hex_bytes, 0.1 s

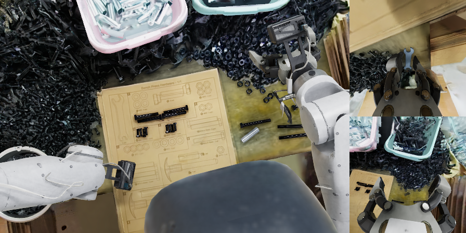R 219 1012 329, -28 58 77, 94 -1 35, 121. L -231 1235 53, -17 98 3, -16 0 -99, 23. Camera 1242, 0 99 16, 100 0 0

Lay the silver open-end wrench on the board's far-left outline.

80080080080080080000080E7F37C1800800800FFF
